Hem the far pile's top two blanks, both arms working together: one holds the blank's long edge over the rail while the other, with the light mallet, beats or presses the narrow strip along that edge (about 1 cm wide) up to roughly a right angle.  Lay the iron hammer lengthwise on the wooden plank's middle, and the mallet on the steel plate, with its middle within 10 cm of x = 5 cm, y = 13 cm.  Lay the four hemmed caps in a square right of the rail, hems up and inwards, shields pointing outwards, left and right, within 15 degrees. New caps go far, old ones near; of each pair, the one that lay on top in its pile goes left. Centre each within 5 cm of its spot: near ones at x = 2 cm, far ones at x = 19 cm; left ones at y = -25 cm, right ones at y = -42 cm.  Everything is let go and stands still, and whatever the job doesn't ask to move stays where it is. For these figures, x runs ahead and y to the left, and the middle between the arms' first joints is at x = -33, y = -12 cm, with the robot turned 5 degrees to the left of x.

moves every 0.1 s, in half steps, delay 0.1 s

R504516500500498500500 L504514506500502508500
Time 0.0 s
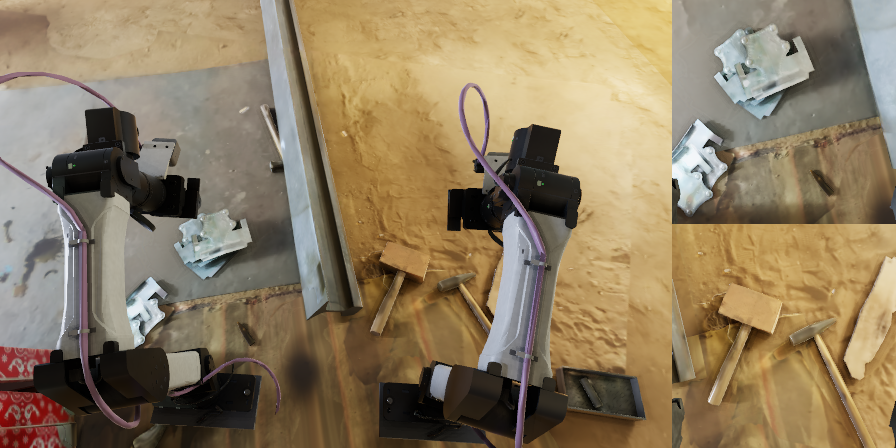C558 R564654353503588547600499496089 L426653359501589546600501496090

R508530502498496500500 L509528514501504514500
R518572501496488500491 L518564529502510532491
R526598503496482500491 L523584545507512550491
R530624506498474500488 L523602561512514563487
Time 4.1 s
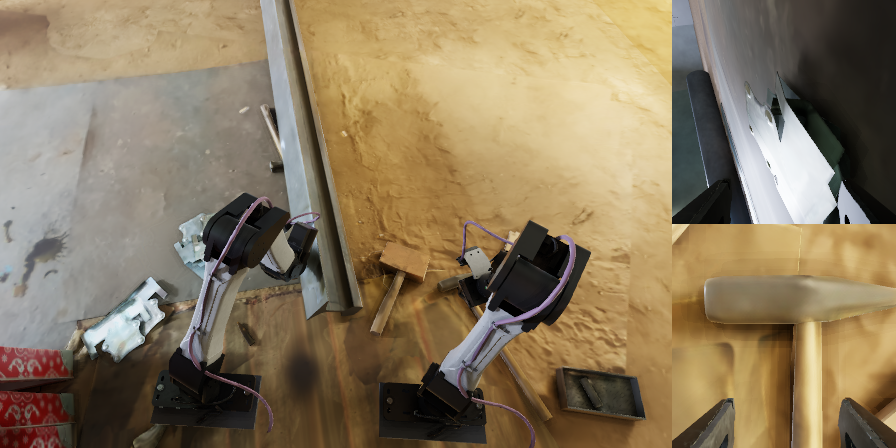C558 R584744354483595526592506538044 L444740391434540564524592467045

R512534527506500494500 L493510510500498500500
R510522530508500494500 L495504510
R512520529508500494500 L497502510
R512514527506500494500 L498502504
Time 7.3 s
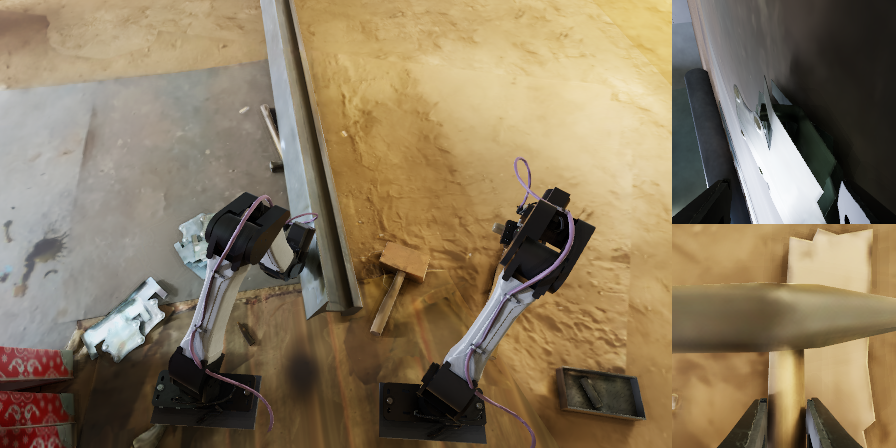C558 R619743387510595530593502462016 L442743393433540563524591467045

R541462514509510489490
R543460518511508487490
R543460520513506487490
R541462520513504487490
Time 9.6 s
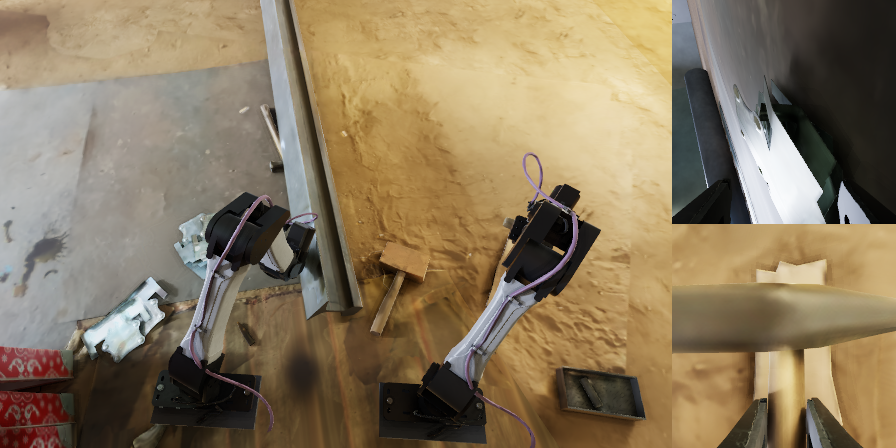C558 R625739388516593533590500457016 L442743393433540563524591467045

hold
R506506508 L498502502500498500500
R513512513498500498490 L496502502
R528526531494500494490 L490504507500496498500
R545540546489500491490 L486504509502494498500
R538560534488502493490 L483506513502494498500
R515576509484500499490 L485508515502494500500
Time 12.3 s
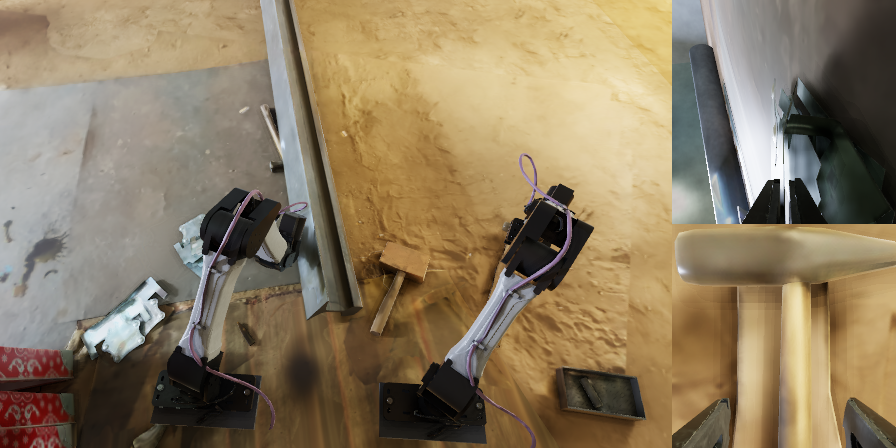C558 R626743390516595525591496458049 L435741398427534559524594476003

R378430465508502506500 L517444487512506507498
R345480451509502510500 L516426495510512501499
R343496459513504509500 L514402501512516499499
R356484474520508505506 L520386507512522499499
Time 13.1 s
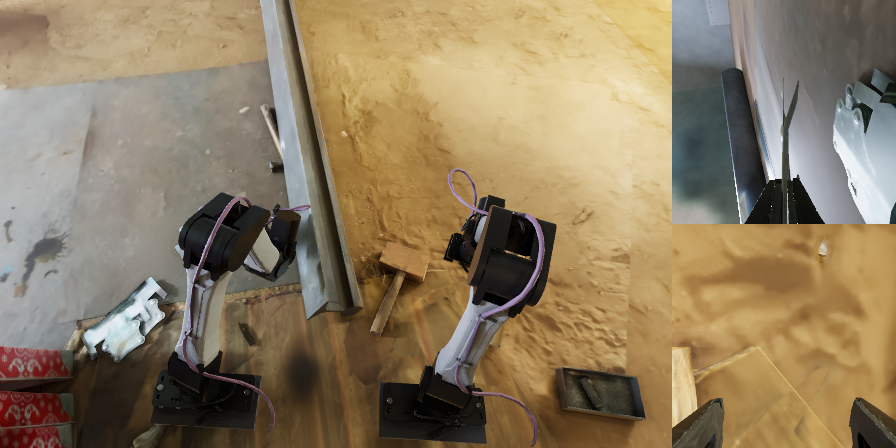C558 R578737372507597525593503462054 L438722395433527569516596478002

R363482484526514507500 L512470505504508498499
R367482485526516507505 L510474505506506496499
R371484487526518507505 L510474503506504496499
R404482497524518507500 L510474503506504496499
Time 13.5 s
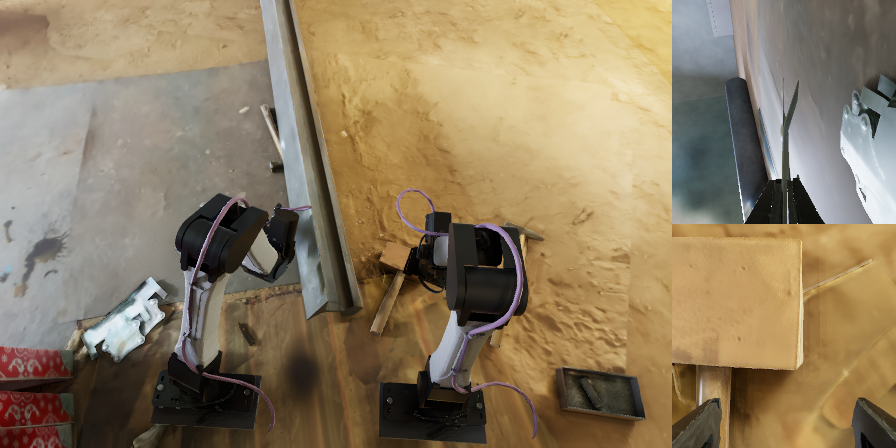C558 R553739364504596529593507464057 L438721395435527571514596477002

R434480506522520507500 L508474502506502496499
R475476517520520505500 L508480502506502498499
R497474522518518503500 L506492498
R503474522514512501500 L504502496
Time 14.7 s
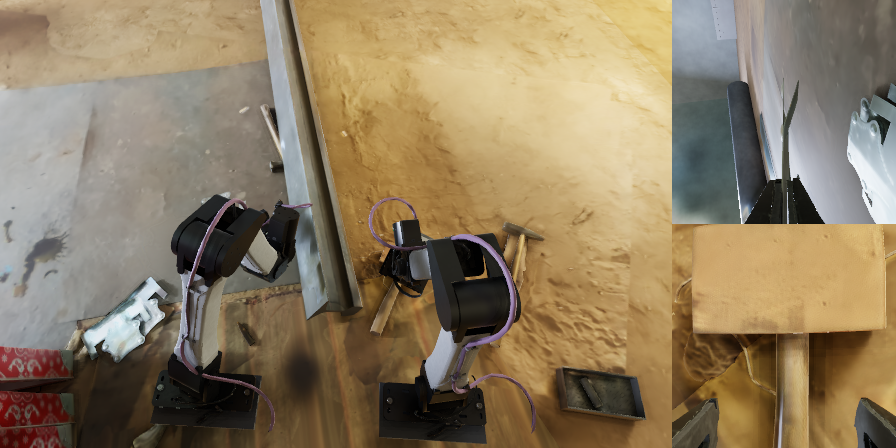C558 R542736364504592538590514458059 L440717395437526573516597479002

hold
R500512500 L514494495490506507499
R498522502 L532488490481514511499
R496548506498498498500 L571470474457534524499
R494574506494496496500 L604456462438548537499
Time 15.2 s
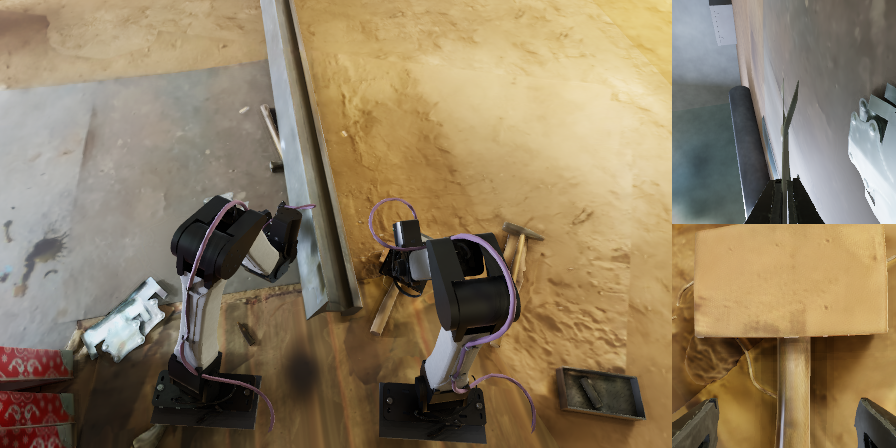C558 R542737364504592539590514458059 L443716395439527574512596475002

R492580508494496494495 L623458439421562550499
R491568519498496496495 L624472423409568563499
R494548532504496498495 L609494404404570573499
R496536542508498500500 L594508389402572580499
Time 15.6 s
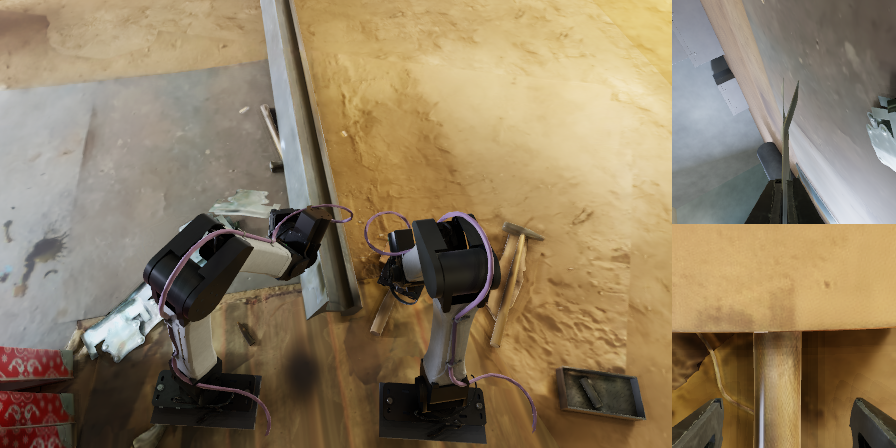C558 R542750363506594533590509458054 L465705388458539582481584450002

R500528540506498500495 L575524376402572584499
R504522536 L561530368407574585499
R506516528 L540542362411574589499
R507512522 L528548358413576589499
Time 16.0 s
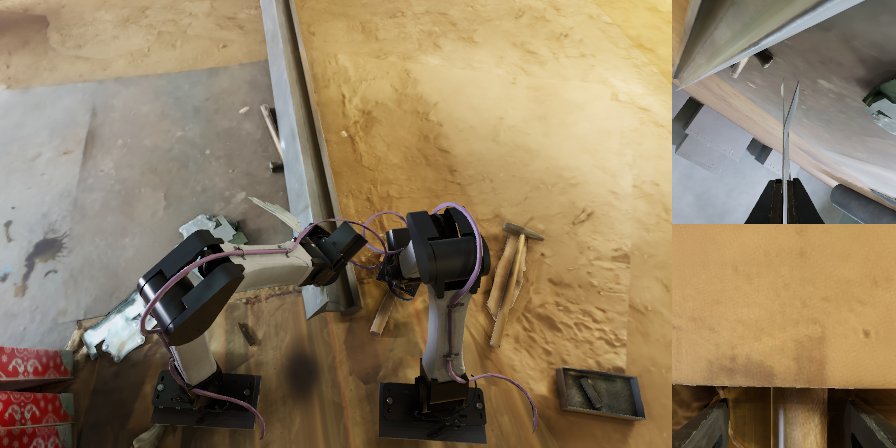C558 R541753368506593536590511458049 L482706371471559575434545440002

R507512510 L510556359417576591499
R504514504 L500564362419576591499
R504512504498496500460 L481572367421574595499
R502512504498496500460 L467572372425570594499
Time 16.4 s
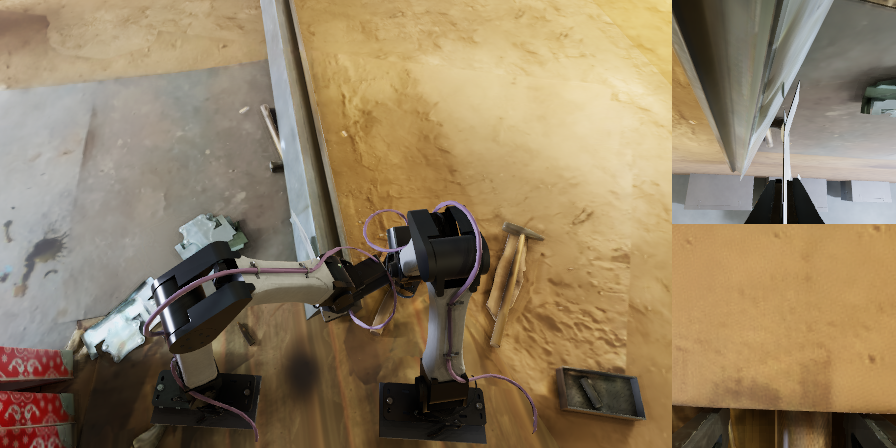C558 R542753369506593537590511458040 L490713351474573563406496466002

R502510506498496500470 L462554400438556578499
R498510506498496502476 L460536424451542563499
R498496506498496502476 L463516454466524544499
R498480506498496502476 L466506472478512531499
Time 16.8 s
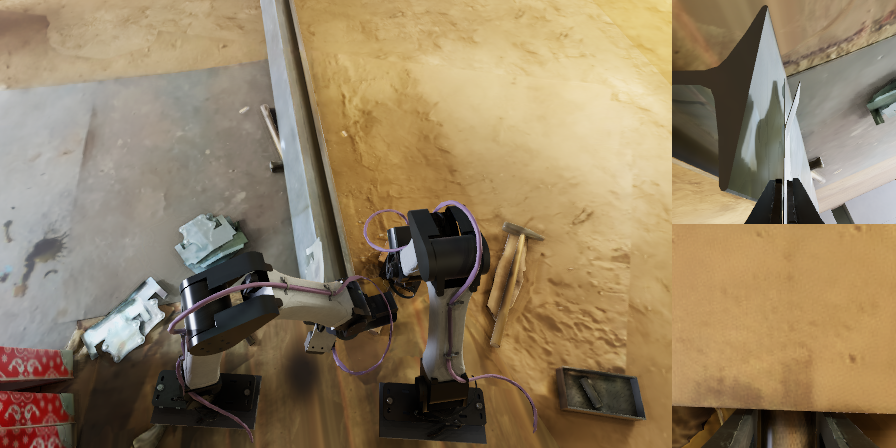C558 R542753369506593537590510458025 L489721337467578553408462499002

R496440504 L469502484485506523499
R494398504 L469500486487502521499
R486378507502480502490 L471500488489500521499
R479374517506460502490 L471500488489500519499
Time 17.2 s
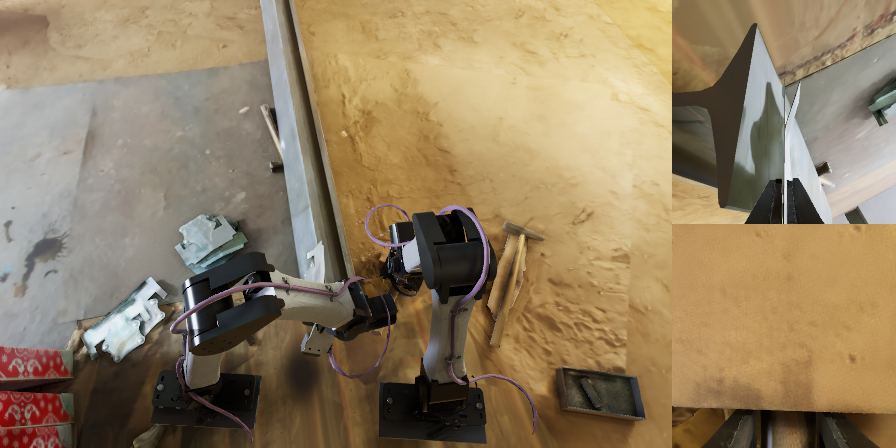C558 R542747368506594533591509459025 L489722336466579551409458504002

R473400514504434504490 L473500489491500519499
R472424504500416502490 L475498489493500514499
R470432498500404504490 L482498493495500510499
R464428500502398504490 L490498497498500506499
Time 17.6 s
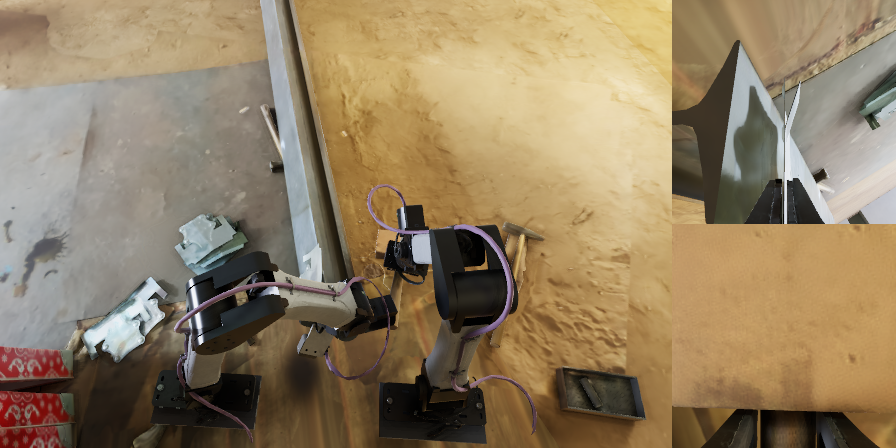C558 R541734369496594534599510486025 L486722335461579548412453506002

R456418506506394508490 L494498498
R451412511509392510490
R450410507509390512490
R450412497507390512490
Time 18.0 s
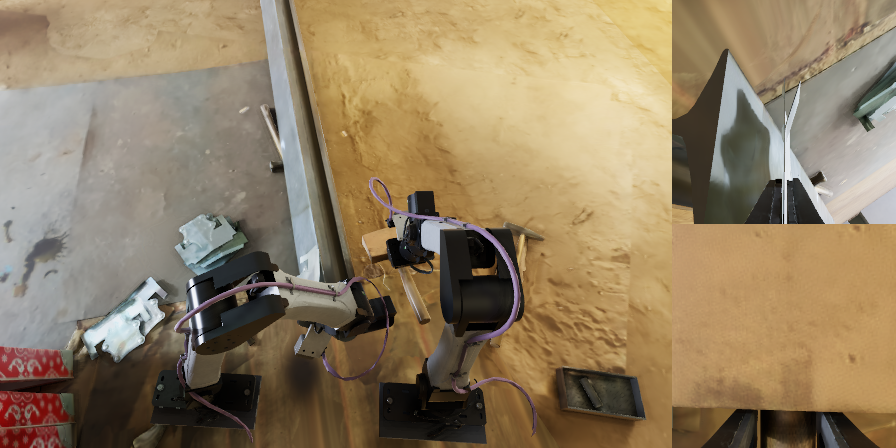C558 R537726370481595526594510532025 L485721334460578547413451507002

R451418489503390512490
R451424481499390512490
R450434473495394512490
R452438467493396514490
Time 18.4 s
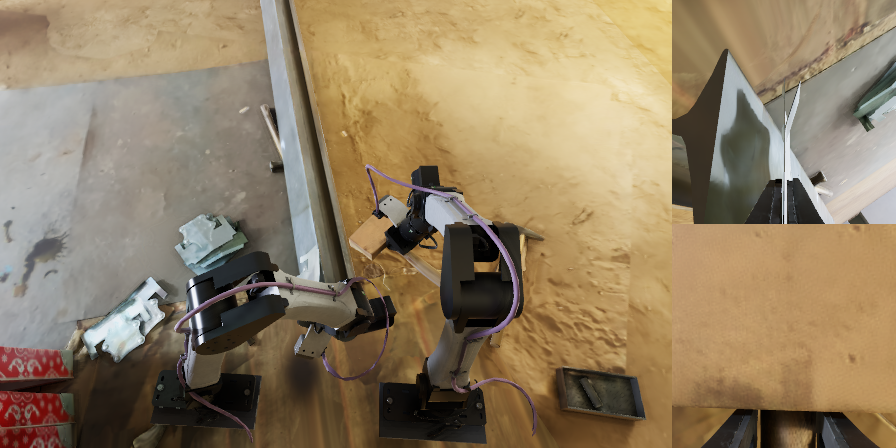C558 R533715374470594516566508574025 L485721334460578547413451507002

R458448462491416515490
R462456460489432515490
R466468460489456515490
R466476464489474515490
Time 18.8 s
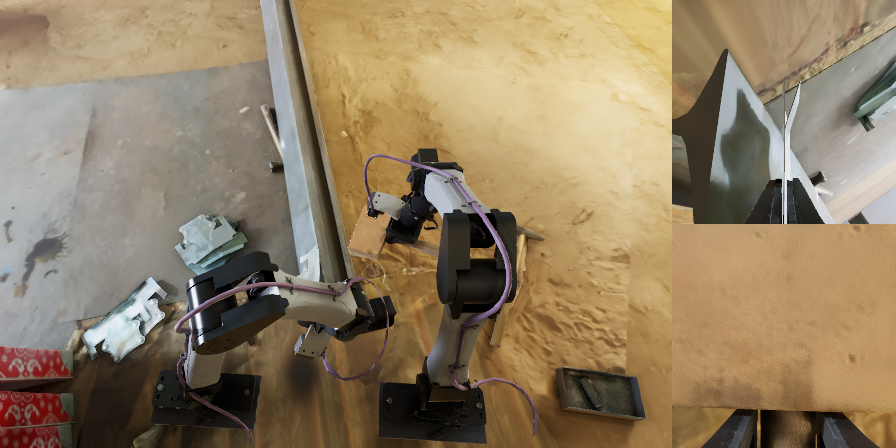C558 R532710374467594503534509594025 L485721334460578547413451507002

R468480470491486515490
R471480476493492514490
R471480480493494514490
R471480482493494514490
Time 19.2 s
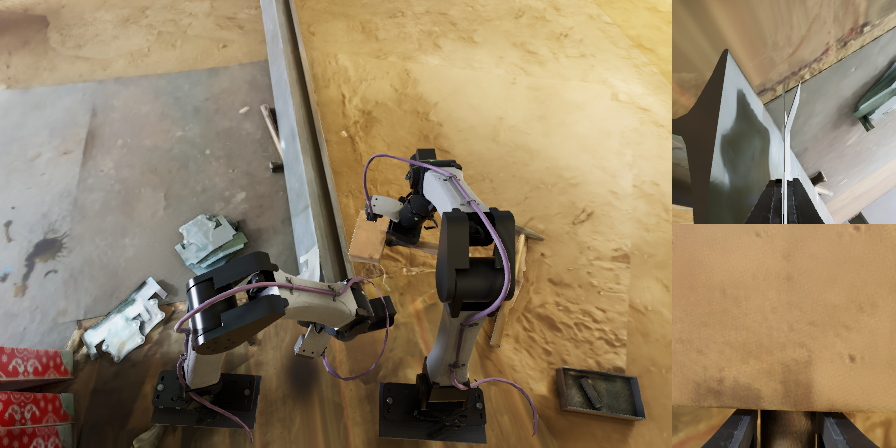C558 R531709372467594499527510596025 L485721334460578547413451507002

R473480483493496514490
R479482489497498512490
R490490495498500508490
R496494498
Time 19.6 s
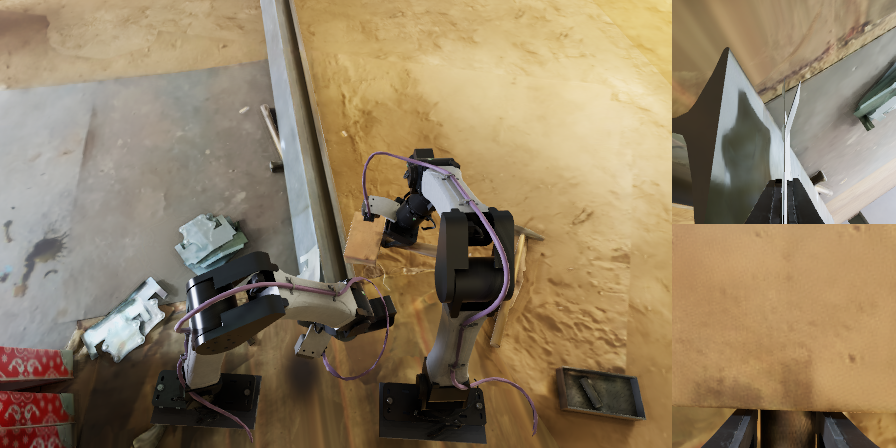C558 R528708370462592496525515596024 L485721335460578548413451506002

R500496500
hold
hold
hold
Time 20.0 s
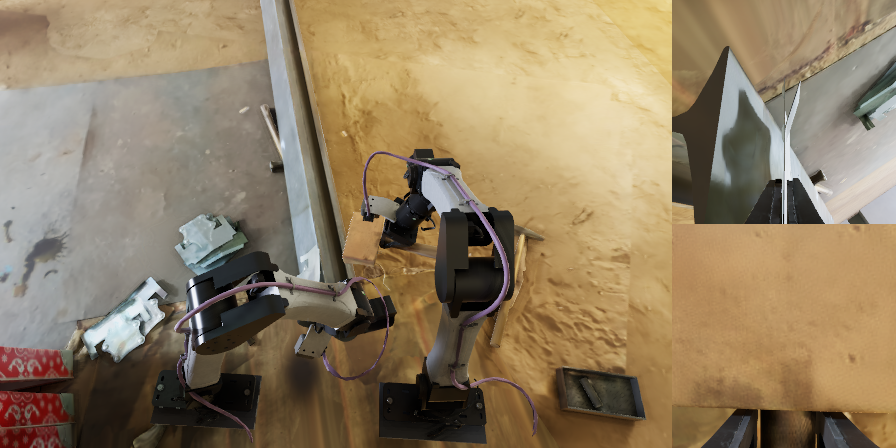C558 R527707369460592495524515596024 L485721335460578548413451506002

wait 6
R484496497502502496490 L504502500
R468494494504502492490 L506504498
R425490484507508486490 L510508495498498498499
R392492472507512478490 L516514493
R368494467508518471490 L522520491498496496499
R362494474510524467490 L529522488498496496499
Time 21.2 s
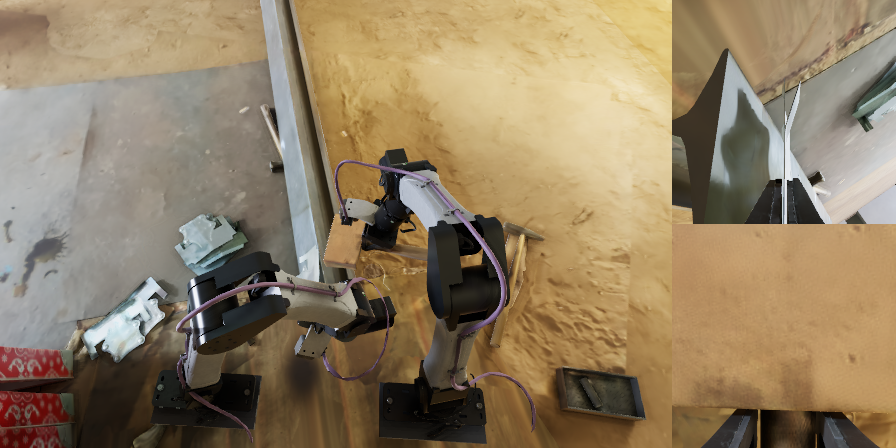C558 R513704365465594497523511597024 L485722334459578548413451505002

R371498483514532465490 L531522488496496494499
R379494493518536465490 L531522488496496492499
R410494511518534471490 L525518489494496494499
R443506517515532473490 L521516489494496494499
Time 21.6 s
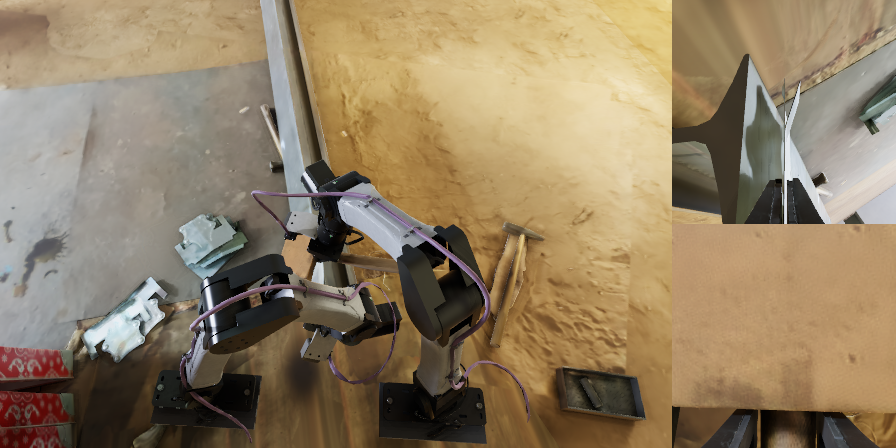C558 R488701357477597503526503596024 L488725334459578548413452504002

R485520521509526477490 L520512491494496494499
R509522524507522482490 L514510491494498496499
R607622544507516486490 L512508491494498496499
R696720563507512490490 L512508491494498496499
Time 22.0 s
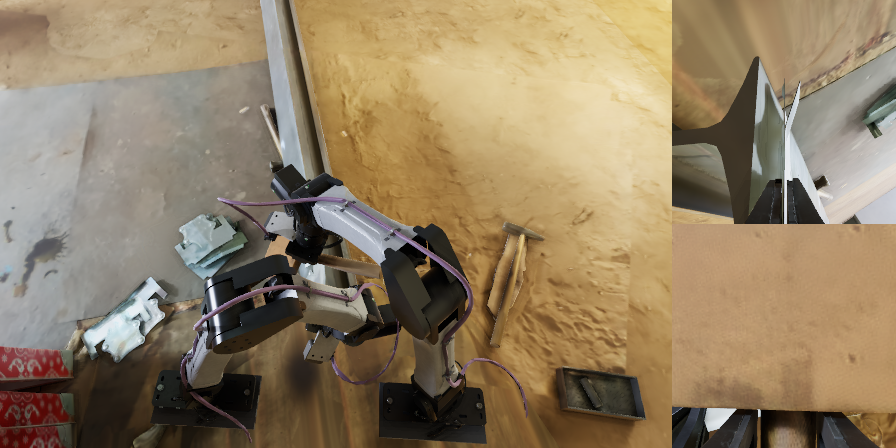C558 R483702356483598506534500594024 L489725333460578547412453503002

R679700558507508490490 L512508491
R603612552514500491490 L510508493
R502484540522502471490 L506500494
R403378513521504473490 L508500496
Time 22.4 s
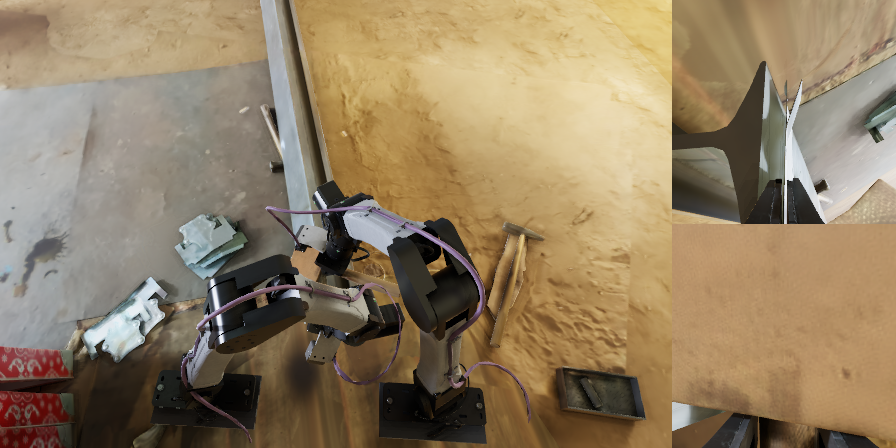C558 R495717356475597500535509593024 L490727333460579546411454502002

R409376515520510469490 L508498496
R432418506513508483490 L506500498
R510502495499516482490 L506500500
R558542497490520472490 L506500500
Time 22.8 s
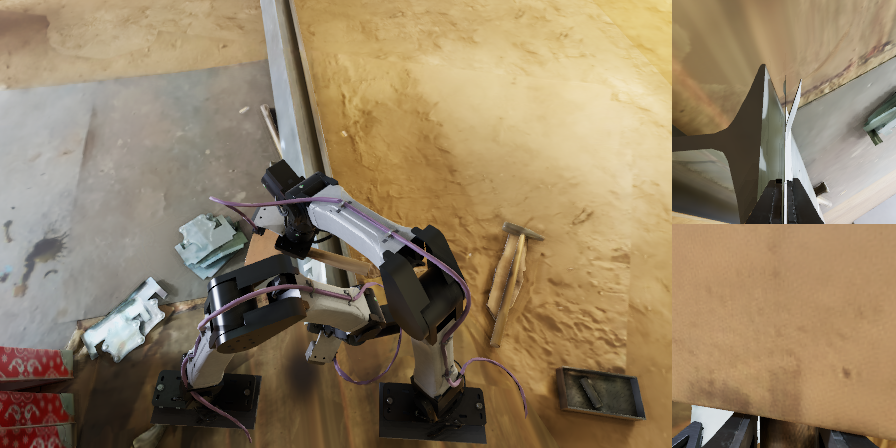C558 R477697358477597511531497595024 L490726333459580545412453502002

R542536506497514478490 L506500500
R521528515503508486490 L506500500
R511524515504506492490 L506500500
R505518512504504494490 L506500500
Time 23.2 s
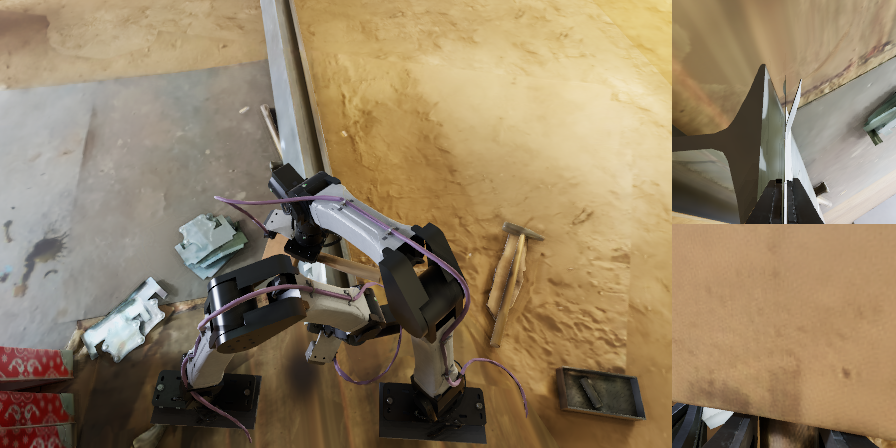C558 R483701357487599508537498593024 L490726333459580545412453502002

R501508510 L506500500
R497500510 L506500500
R496496506 L506500500
R496496502 L506500500
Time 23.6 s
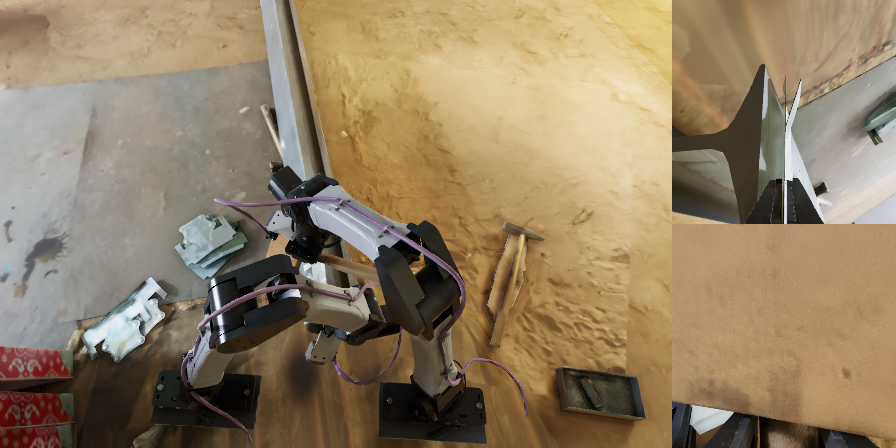C558 R484703358490599509538496592024 L490726333459579545412453502002

L506500500
L506500500
L506500500
R504498502492496506490 L506498500504504498499
R508498502485492511490 L508498502506504498499
R518500505465484524490 L508496502508506500499
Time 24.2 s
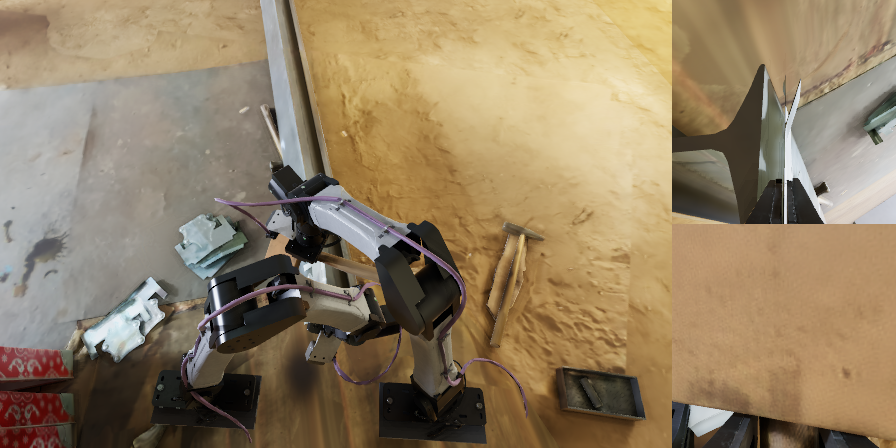C558 R484703359488599509538496592024 L490726332459579545412453503002

R522498505450476535490 L508494504510506497499
R518496499450474535490 L508494504508504498499
R509492483454474533490 L506496506508502498499
R494488466467478524490 L506496508508502498499
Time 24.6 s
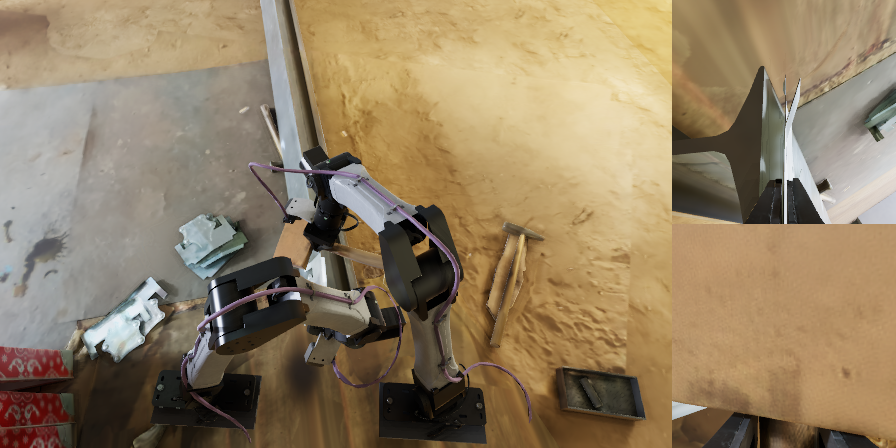C558 R491704366477597492535516592024 L490726332459579546412452504002

R482484457475482519490 L506496508508502498499
R555600475483488515490 L506496508508502498499
R632718499487490511490 L506496508508502498499
R624702501488494509490 L506496508506502498499
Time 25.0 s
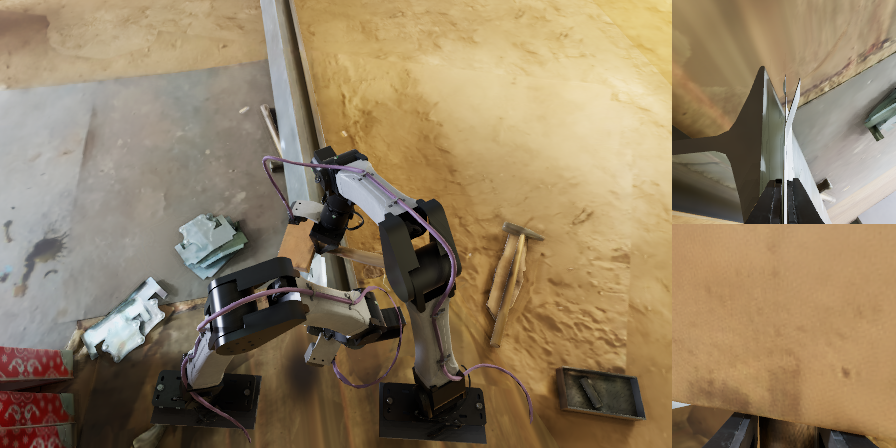C558 R494711363472594481527527592024 L490726331459579546412452505002

R575620512496494506490 L504496508506500498499
R500500500500500500490 L500500500500500500498
R500500500500500500490 L500500500
R504500500500500492490
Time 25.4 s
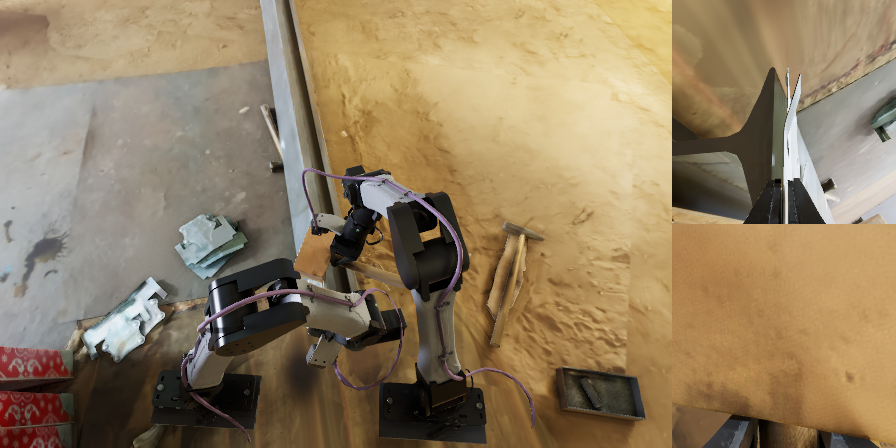C558 R499721363460588476526536590024 L491727331461580546411454505003

R506500504502500492490
R506500504502500494490
R506500502
R506500502
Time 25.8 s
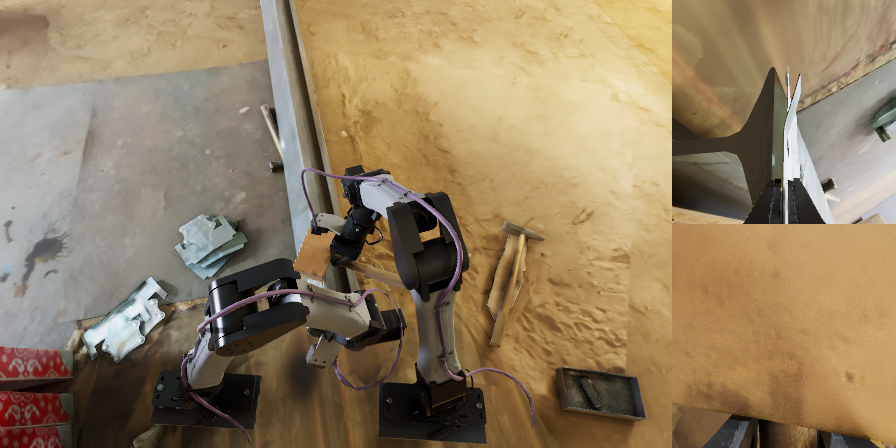C558 R499721363460589477527535590024 L491727331461580547411454505003

R506502502
R496484500502498494490
R486468497504496492490
R461432490503492488490
R441396477501492488490
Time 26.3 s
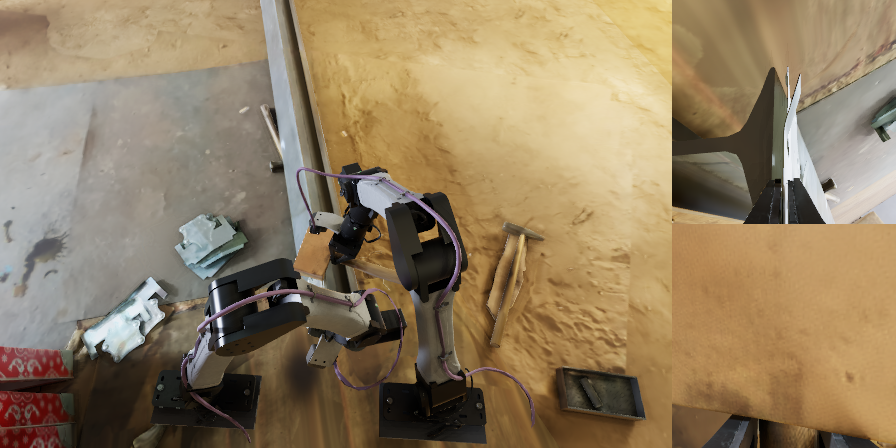C558 R499720365466592479527531591024 L491727331461580547411454505003

R438390467498492492490
R450402457492494494490
R481436455486500497490
R500458460486502499490
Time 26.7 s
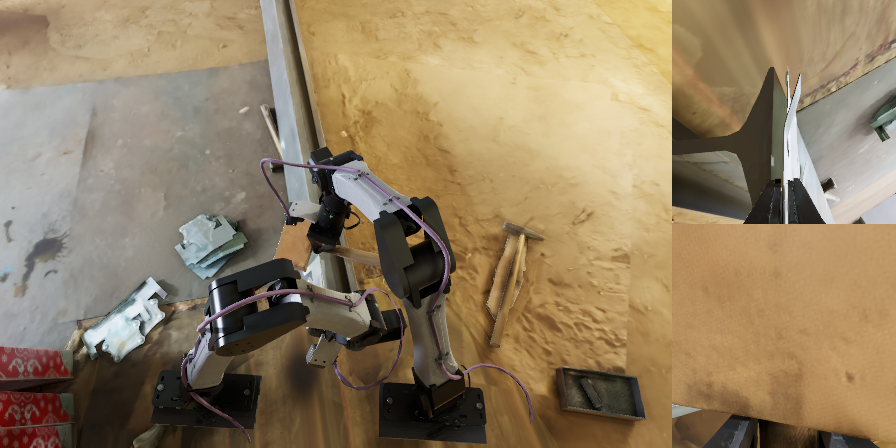C558 R489708365472595483523524594024 L491727331461580546412454505003

R506472468486502501490
R502474472490502503490
R497474476492502506490
R495474478492502506490
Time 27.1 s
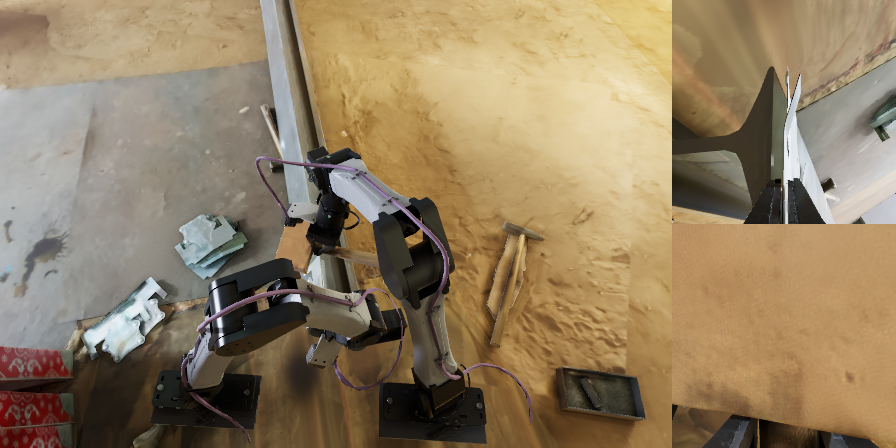C558 R490707363476595480525526593024 L491727331461579546412454505003

R495474480492500508490
R493476484494500508490
R491484488496500508490
R492490496498500506490
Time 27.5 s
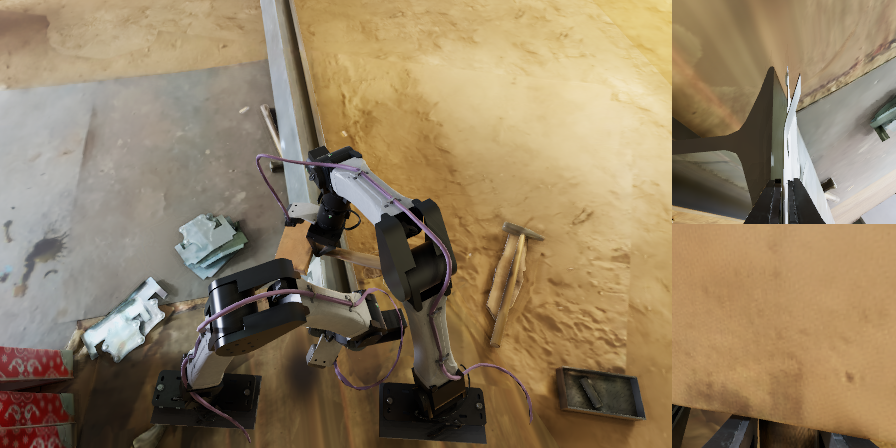C558 R490704361475594478525528593024 L491727331461579546412454505003

R494498498
hold
hold
hold
